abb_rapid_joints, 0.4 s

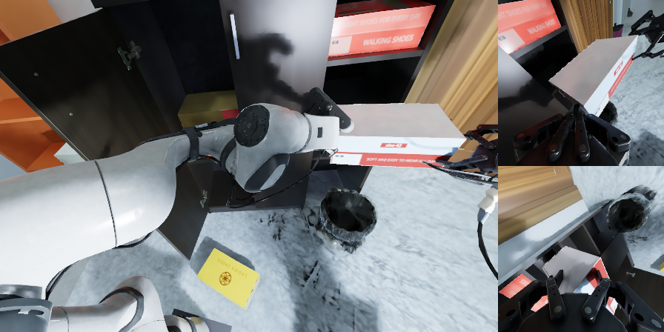R joints -44 -26 18 -136 74 123 37, 553 -371 789, 72 46 -52, -69 37 -62, 73. L joints -45 -15 11 -131 13 169 10, 540 -69 813, 67 -45 -59, -70 -65 -29, 0. Camera 48 2 1218, 64 25 -73, 24 -96 -12
T_ROB_R: MoveAbsJ [-43.9,-26.2,18.3,-135.5,74.4,122.9,37.3], vmax, fine, tool0;
T_ROB_R: g_MoveTo 73.3;
T_ROB_L: MoveAbsJ [-45.1,-15.1,11.1,-131.0,13.2,169.5,10.1], vmax, fine, tool0;
T_ROB_L: g_MoveTo 0.2;

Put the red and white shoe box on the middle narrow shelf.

T_ROB_R: MoveAbsJ [-42.4,-20.3,22.4,-127.6,72.8,123.9,41.7], vmax, fine, tool0;
T_ROB_L: MoveAbsJ [-50.6,-9.2,15.9,-124.2,5.0,172.4,19.6], vmax, fine, tool0;
T_ROB_L: g_MoveTo 0.0;
